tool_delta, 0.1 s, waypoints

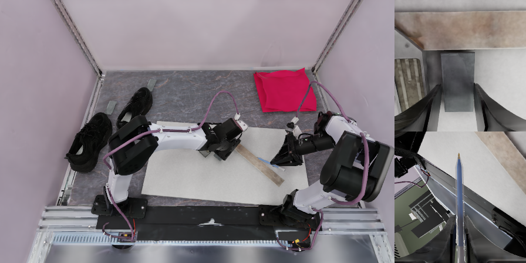R 258 735 292, -77 64 3, 61 75 -26, 9. L 87 819 375, 37 86 36, 70 0 -71, 37. Camera 851, -2 87 50, 100 3 0

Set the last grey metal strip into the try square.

R500500500499500501491 L498500502501499499486
